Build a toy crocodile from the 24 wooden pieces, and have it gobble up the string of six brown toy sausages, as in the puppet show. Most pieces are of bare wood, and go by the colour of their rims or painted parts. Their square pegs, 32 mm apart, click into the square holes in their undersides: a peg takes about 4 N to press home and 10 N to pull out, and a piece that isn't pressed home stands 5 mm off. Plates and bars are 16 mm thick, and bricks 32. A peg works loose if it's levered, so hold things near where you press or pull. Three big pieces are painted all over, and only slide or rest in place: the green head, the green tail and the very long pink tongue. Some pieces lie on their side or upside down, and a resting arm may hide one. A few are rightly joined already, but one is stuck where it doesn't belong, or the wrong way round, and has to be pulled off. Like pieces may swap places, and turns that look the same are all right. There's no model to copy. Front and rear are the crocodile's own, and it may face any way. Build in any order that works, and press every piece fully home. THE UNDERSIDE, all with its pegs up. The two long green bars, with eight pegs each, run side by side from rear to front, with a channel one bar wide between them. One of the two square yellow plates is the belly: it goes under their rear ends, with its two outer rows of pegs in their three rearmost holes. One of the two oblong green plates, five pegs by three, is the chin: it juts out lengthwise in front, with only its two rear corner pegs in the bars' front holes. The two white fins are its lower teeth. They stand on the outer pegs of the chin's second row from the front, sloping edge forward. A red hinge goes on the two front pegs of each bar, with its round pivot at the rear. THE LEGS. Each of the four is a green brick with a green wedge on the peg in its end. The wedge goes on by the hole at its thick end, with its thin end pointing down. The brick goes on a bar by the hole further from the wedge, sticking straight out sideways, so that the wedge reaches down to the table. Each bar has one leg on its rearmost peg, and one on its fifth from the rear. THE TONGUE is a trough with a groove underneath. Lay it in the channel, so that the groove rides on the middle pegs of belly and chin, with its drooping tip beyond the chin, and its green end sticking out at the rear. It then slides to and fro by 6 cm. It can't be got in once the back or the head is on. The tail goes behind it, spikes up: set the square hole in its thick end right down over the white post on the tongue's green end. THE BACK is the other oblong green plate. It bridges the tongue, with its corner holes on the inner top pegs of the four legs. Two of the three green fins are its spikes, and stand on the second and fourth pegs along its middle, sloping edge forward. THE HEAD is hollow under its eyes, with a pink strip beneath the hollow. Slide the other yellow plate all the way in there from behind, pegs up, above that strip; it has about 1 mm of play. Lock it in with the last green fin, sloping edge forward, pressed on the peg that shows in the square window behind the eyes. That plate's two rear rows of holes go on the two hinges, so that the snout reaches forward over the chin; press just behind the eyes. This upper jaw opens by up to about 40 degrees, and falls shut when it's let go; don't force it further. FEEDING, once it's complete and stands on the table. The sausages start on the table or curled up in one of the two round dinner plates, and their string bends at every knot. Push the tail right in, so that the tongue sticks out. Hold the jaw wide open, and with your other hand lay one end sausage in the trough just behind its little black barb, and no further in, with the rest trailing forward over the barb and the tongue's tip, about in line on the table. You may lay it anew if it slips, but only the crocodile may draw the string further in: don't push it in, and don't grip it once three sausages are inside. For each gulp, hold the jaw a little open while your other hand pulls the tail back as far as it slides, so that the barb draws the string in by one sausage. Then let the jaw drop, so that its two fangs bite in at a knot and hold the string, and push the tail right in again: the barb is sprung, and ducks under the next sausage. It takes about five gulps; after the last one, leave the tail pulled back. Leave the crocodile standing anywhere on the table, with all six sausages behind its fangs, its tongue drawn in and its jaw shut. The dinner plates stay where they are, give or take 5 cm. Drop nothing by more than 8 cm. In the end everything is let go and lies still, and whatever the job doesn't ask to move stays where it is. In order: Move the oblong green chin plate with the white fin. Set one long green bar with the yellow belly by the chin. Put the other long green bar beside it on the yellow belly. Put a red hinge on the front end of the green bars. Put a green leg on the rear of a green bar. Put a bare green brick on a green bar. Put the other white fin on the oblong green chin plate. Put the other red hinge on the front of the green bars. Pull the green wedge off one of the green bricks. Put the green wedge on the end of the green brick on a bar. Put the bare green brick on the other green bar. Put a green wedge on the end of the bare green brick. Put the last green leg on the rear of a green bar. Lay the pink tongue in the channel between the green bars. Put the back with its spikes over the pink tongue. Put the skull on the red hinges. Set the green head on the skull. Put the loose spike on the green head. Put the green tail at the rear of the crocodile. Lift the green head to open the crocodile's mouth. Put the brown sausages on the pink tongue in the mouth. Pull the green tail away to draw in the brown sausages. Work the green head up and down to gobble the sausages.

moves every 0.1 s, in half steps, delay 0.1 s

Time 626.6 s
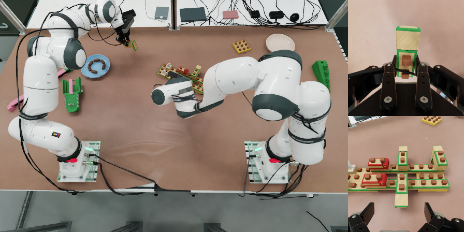C565 R510746411533572561587502451088e574623333 L418746500518598493465500406032e381648390

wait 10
Re502500500
R502500502498498498500e502498502
R507500503e503498504
R511500507495498495500e505498505
R515498508491496493500e505498507
R520498511488494490500e508496511
